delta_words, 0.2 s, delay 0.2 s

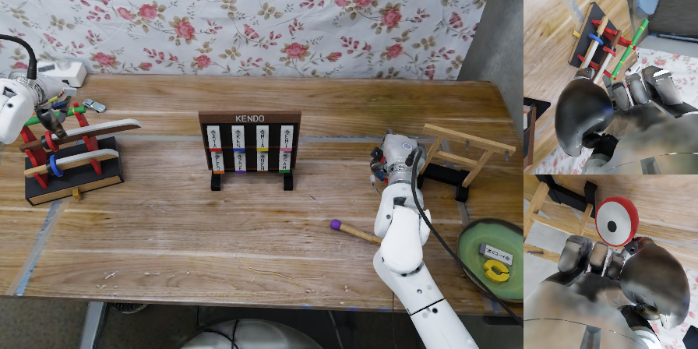R 285 766 595, -20 76 61, -58 42 -70, 22, tips 32 -143 244, 31 -175 243, 29 -143 144, 51 -138 138, 63 -148 117. L -420 625 561, -31 95 2, -23 -10 97, 24, tips -43 152 228, -41 185 228, -14 157 133, 6 160 130, 24 168 117. Camera 877, 0 82 57, 100 0 0

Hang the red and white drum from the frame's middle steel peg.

R right 40 up 16 near 14 tipaway 10 cw 13 tipleft 9 close 18i500500500l500500500 L up 2 tipaway 0 open 3t500501500i500499500
